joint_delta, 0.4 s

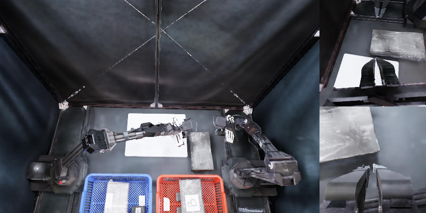R joints -86 -17 53 35 51 -98, 232 -352 89, 9 47 -88, 98 -17 1, 0. L joints 21 43 -25 -8 29 11, 216 -169 81, 15 -66 -73, -97 -23 1, 0. Camera -211 -1 1255, 46 -2 -89, 1 -100 3

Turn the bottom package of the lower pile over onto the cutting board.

R507564527554429425500 L499538490507487492501
